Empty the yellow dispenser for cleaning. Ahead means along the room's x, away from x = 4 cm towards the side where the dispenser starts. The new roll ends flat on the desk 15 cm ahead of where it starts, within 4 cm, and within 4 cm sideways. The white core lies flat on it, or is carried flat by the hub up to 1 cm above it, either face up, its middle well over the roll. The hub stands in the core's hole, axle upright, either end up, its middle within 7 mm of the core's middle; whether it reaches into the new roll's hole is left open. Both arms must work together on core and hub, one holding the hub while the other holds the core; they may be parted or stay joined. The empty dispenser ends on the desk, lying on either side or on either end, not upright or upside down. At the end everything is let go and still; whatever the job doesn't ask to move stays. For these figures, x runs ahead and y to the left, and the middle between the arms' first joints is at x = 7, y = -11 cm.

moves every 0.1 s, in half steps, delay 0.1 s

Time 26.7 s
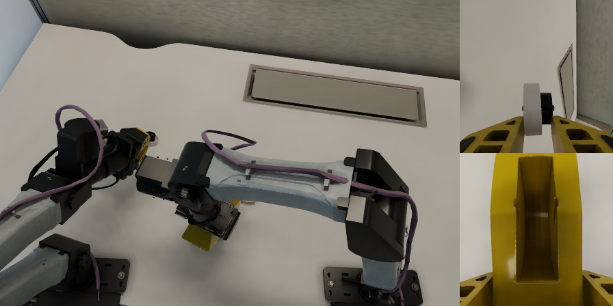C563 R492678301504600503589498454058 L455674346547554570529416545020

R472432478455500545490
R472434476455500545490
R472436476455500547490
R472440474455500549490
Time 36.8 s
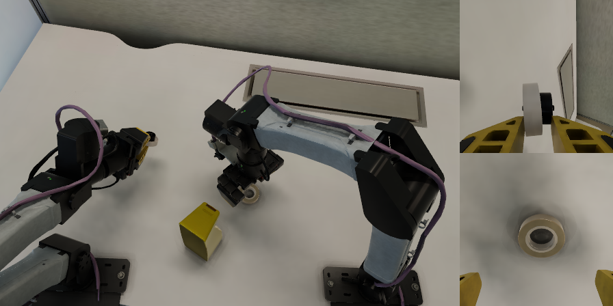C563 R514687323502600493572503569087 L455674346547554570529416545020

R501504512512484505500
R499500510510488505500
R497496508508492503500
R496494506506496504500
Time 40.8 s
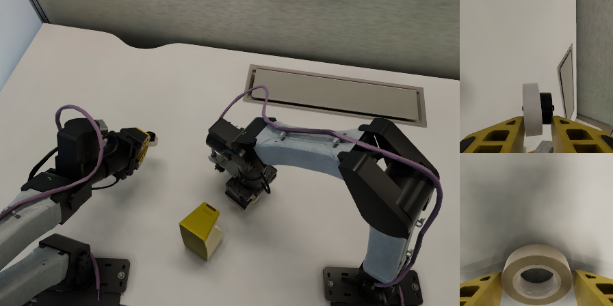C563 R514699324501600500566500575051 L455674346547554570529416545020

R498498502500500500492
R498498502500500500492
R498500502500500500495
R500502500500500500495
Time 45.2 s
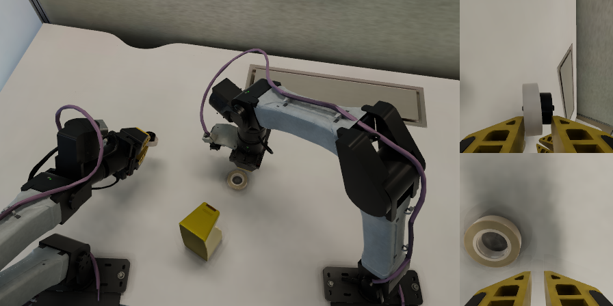C563 R513691341499600502533499594009 L455674346547554570529416545020

R502502500500500498506
hold
R500500500500500500506
hold
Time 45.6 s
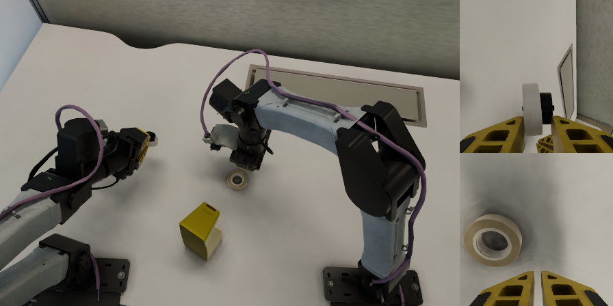C563 R513691341499600501533499594005 L455674346547554570529416545020

R500500502500500500506
hold
R500500500500500500506
hold
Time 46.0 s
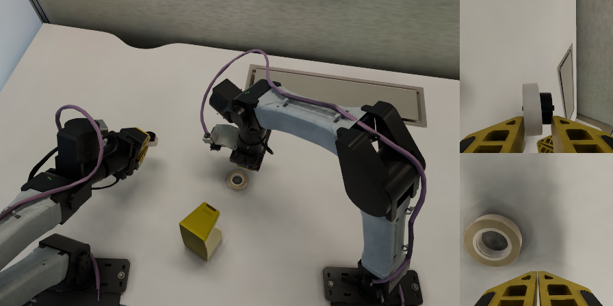C563 R513691341499600501533499594000 L455674346547554570529416545020

hold
R487500487500500500540
R476500470498500498540
R469504460498502498540
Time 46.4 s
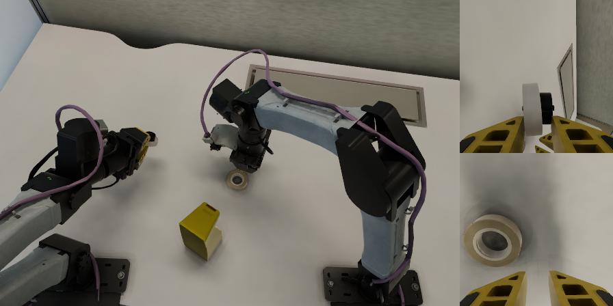C563 R513691341499600501533499594017 L455674346547554570529416545020

R467506456498500498529
R478506467498502498521
R491516481498504498507
R497522488
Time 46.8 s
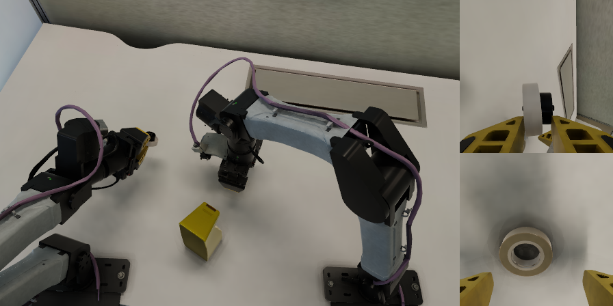C563 R508691335499600501532499595068 L455674346547554570529416545020

R499528490
R495524492
R494524494
R494528494
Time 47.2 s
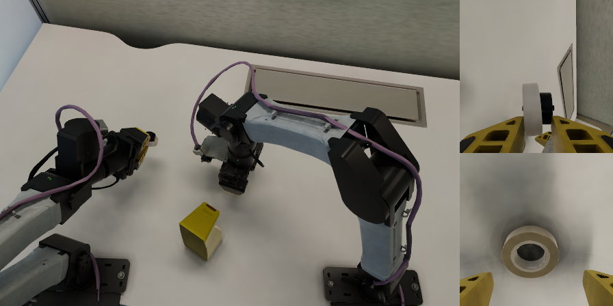C563 R508693334500600500534500594068 L455674346547554570529416545020

R498534494
R500536494
R498530496
R498526496
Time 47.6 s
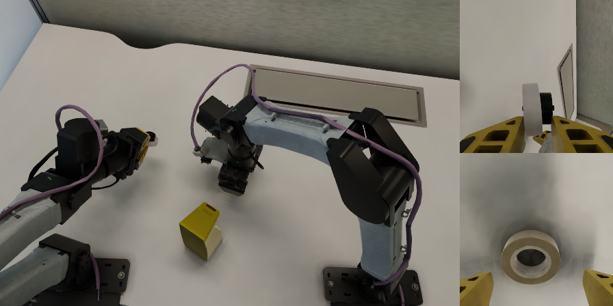C563 R508695334499600501534499594068 L455674346547554570529416545020

R498524494
R500524494
R500524494
R499524492
R501522492
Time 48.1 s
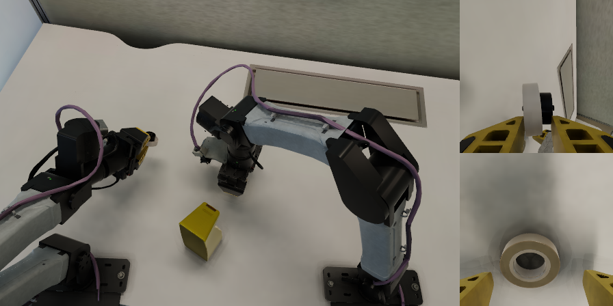C563 R508695334499600501534499594068 L455674346547554570529416545020

R502516494
R502508498
hold
hold
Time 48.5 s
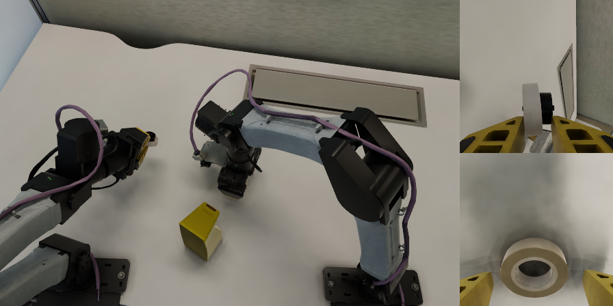C563 R508698333500600500534500594068 L455674346547554570529416545020

hold
hold
R498500500500500500495
R494502500500500500495
R496502500500500500492
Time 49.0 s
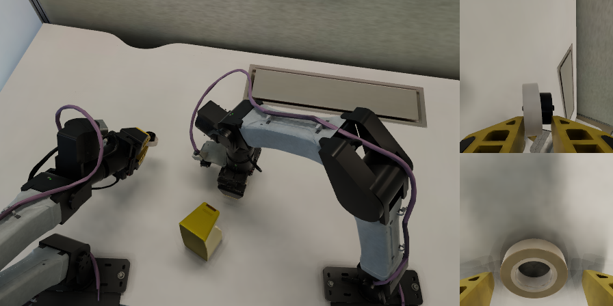C563 R508698333500600500534500594065 L455674346547554570529416545020

R496502500500500500492
R494498500500500500492
R494498500500500502492
R497472510502492502492
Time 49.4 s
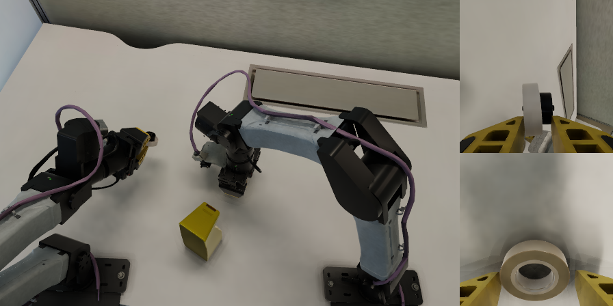C563 R508698333501600500534500594054 L455674346547554570529416545020

R501446520502486502492
R507444544502472502492
R518454561502460502492
R531472570500450500495
